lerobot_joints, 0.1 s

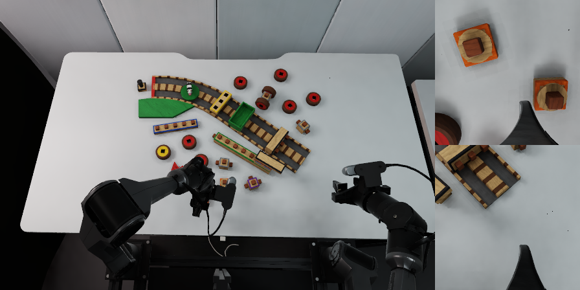R joints -25 48 -25 26 45 -51, 198 -313 171, 56 10 -82, 16 -99 -1, 53. L joints -49 103 -48 -8 35 63, 179 86 47, 1 -1 -100, -97 23 -1, 46. Camera -5 37 954, 37 1 -93, 2 -100 0
{"right_j1.pos": -25.4, "right_j2.pos": 47.7, "right_j3.pos": -24.6, "right_j4.pos": 25.9, "right_j5.pos": 45.2, "right_j6.pos": -50.7, "right_grip.pos": 53, "left_j1.pos": -49.3, "left_j2.pos": 102.7, "left_j3.pos": -48.0, "left_j4.pos": -8.3, "left_j5.pos": 35.3, "left_j6.pos": 63.0, "left_grip.pos": 46}

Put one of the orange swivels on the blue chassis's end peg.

{"right_j1.pos": -25.4, "right_j2.pos": 47.7, "right_j3.pos": -24.6, "right_j4.pos": 25.9, "right_j5.pos": 45.2, "right_j6.pos": -50.7, "right_grip.pos": 53, "left_j1.pos": -49.1, "left_j2.pos": 105.8, "left_j3.pos": -46.7, "left_j4.pos": -9.6, "left_j5.pos": 30.8, "left_j6.pos": 64.2, "left_grip.pos": 46}
